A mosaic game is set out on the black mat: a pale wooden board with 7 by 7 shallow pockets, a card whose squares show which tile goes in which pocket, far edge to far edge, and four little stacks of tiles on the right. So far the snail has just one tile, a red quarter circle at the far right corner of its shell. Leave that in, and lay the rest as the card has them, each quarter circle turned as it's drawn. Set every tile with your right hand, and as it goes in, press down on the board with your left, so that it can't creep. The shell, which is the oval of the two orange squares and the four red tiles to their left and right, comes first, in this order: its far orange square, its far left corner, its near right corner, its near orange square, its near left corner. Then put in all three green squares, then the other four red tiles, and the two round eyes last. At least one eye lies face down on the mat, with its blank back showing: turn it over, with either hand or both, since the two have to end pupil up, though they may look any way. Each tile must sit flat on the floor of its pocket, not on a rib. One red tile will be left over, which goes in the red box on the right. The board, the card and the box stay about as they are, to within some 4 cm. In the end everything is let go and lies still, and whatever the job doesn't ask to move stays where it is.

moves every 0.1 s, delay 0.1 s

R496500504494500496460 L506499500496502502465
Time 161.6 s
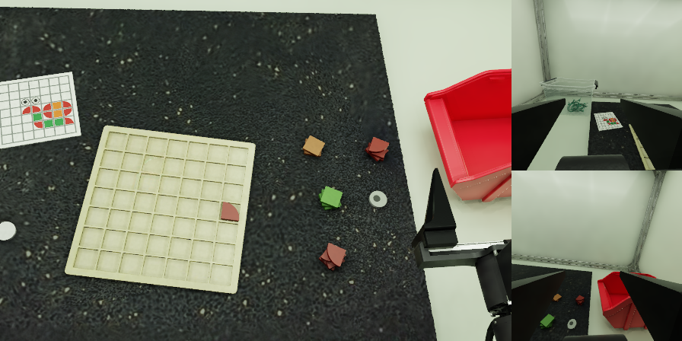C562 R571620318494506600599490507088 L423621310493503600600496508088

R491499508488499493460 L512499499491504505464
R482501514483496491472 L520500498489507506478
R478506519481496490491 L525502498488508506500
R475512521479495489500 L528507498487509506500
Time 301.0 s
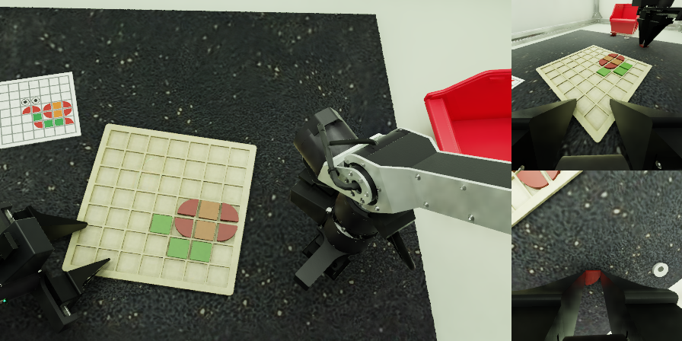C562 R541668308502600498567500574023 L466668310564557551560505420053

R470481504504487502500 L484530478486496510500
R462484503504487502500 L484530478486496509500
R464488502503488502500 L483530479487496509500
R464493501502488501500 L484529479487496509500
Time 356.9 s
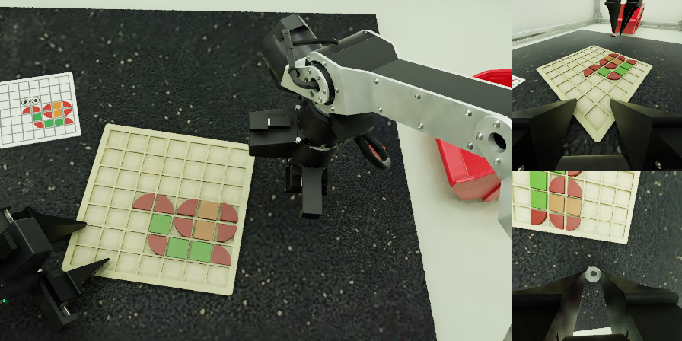C562 R527660331497600503502497600024 L466668310564557552560505420053

R460501504 L484530478486496510500
R461501503501501501500 L485530478486496509500
R461503503 L484530478486496509500
R461504503501501500500 L484529479486496509500
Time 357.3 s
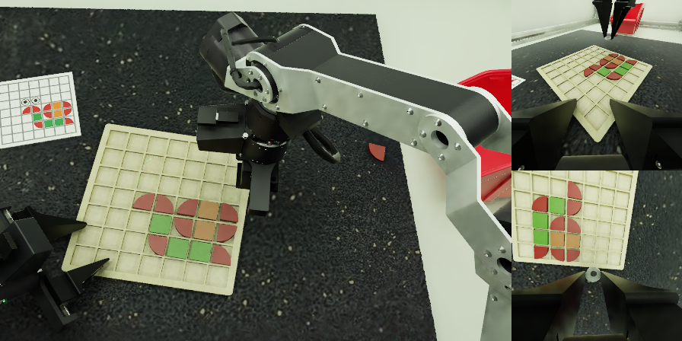C562 R513660332495600504505496600024 L466668310564557552560505420053

R461505503501501500500 L485530478486496509500
R461507503501501501500 L485530478486496509500
R464508503 L484530478486496509500
R469508503501501500500 L484530479486496510500
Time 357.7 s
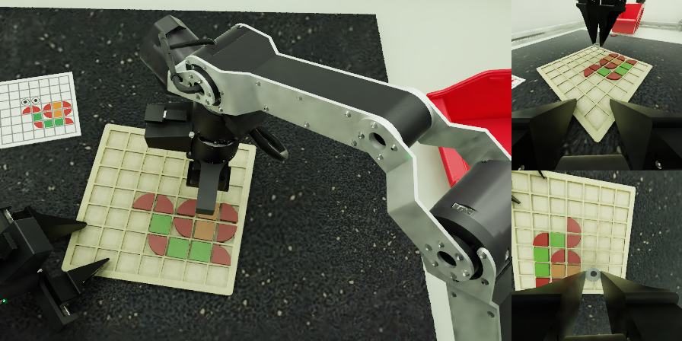C562 R498662332494600506508495600024 L466668310564557552560505420053

R478507502 L484530478486496510500
R483507501500501501500 L484530478486496509500
R485507501501502501500 L484530478486496509500
R486506501 L485530478486496509500
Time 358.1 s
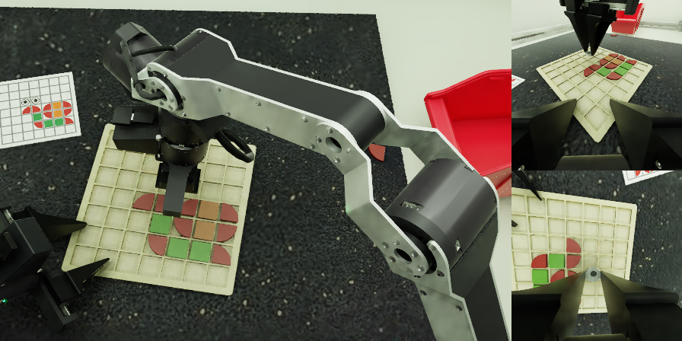C562 R491665332494600506510495599024 L466668310564557552560505420053

R487505501 L485530478486496509500
R491503502501501501500 L484530478486496509500
R495504502 L484529479487496509500
R498505501501501501500 L485529478487496509500
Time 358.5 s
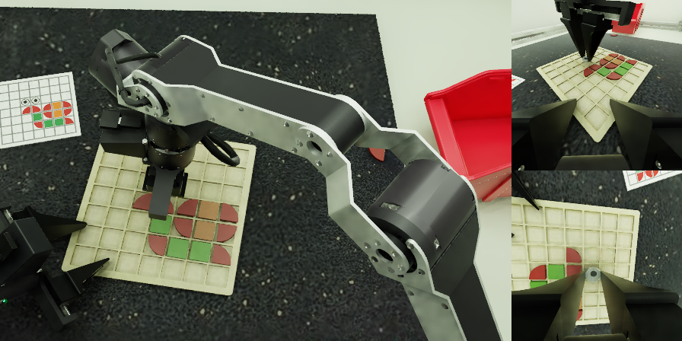C562 R487667332493600506511494599024 L466668310564557552560505420053

R499506500 L485530478486496509500
R500505498 L484530479486496509500
R501504497 L484530479486496509500
R500502498 L485530478486496509500
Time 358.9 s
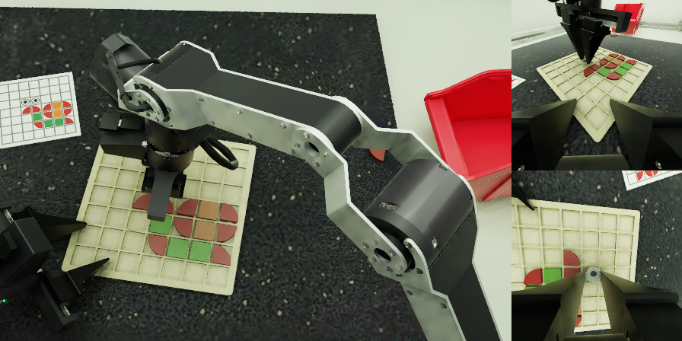C562 R487668333492599508512493599024 L466668310564557552560505420053

L484530478486496510500
L484529478486496510500
L484530478486496510500
L485530478487496509500
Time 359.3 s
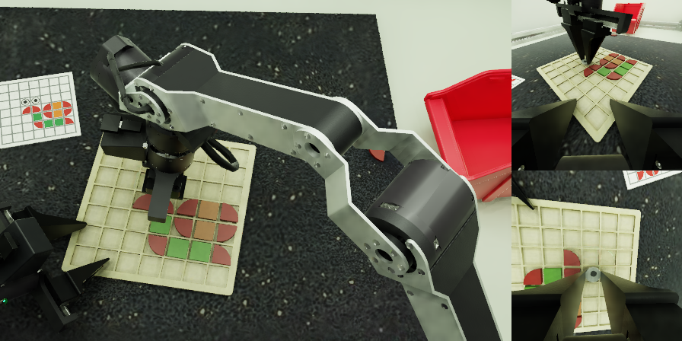C562 R487669333492599508512493599024 L466668310563557552560505420053

L484530478487496509500
L484530478486496509500
L484530479486496509500
L485530478486496509500
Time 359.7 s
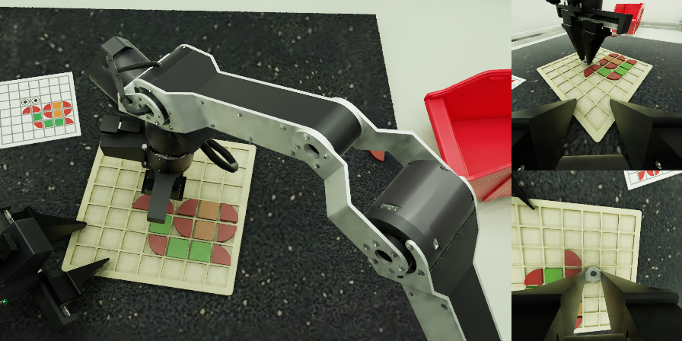C562 R487669332492599508512493599024 L466668310563557552560506420053

L485530478486496509500
R501500498 L484530478486496509500
R501499496 L484530478486496509500
R502499496 L485530478486496509500
R503499497 L485530478486496509500
R502499498 L484530479486496509500
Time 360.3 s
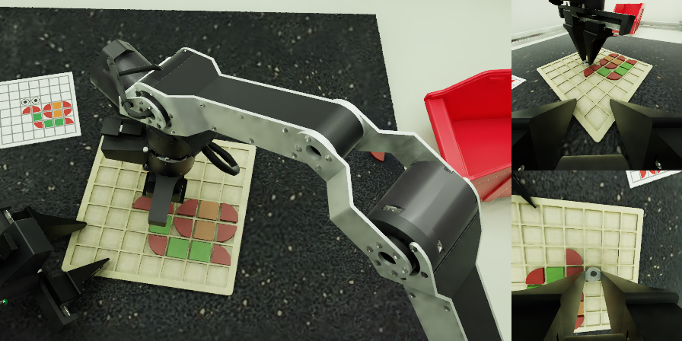C562 R487669332492599508512493599024 L466668310563557552560506420053

R502500499 L484530479486496509500
L485530478486496509500
L485530478486496509500
L484530479486496509500
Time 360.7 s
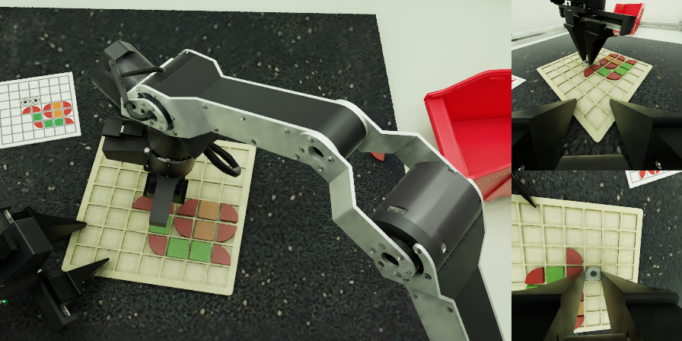C562 R487669332492599509512492599024 L466668310564557552560505420053

L484530479486496509500
L485530478486496510500
L485530478486496510500
L484530479486496510500
L484530479486496509500
L484530479486496509500
R500500500500501500509 L484530478486496509500
L484530478486496509500
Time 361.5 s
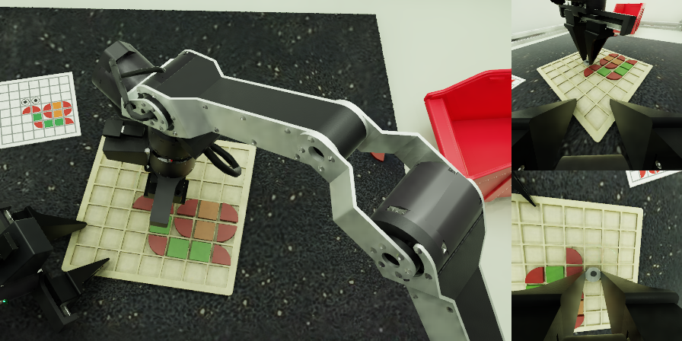C562 R487669332492599509512492599024 L466668310563557552560506420053

R500500500500500500514 L485530478486496509500
R500500500500500500507 L485530478486496509500
L484530478486496509500
R498500500 L484530478486496509500
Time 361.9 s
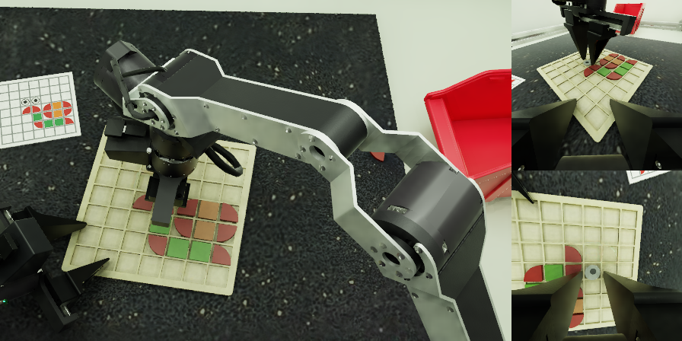C562 R488669332493599509513492599032 L466668310563557552560505420053

R497499501 L485530478486496509500
R497499501 L484530478486496509500
R498499501 L484530478486496509500
R498493501 L484530478486496509500
R499487500 L485530478486496509500
R499487500499504504500 L491519486486496509500
R498489501499507508500 L497507494486496509500
